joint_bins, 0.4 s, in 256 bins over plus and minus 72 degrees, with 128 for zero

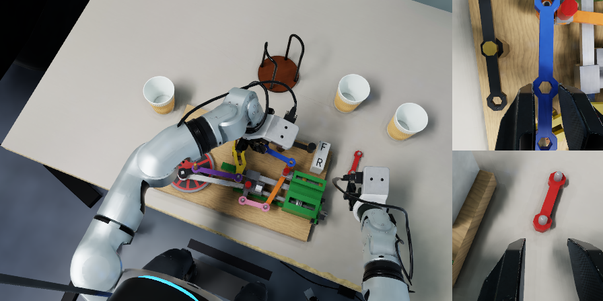R joints -65 -67 79 24 84 16 8, 399 -211 49, 69 28 -67, 38 -92 1, 28. L joints -97 18 -79 53 -28 30 -70, 366 6 109, 1 -35 -94, -100 -2 -1, 17. Camera 61 -52 944, 30 14 -94, 43 -90 0

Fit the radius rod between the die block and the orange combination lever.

128 128 128 128 128 128 128 87 130 127 128 129 128 127 129 0
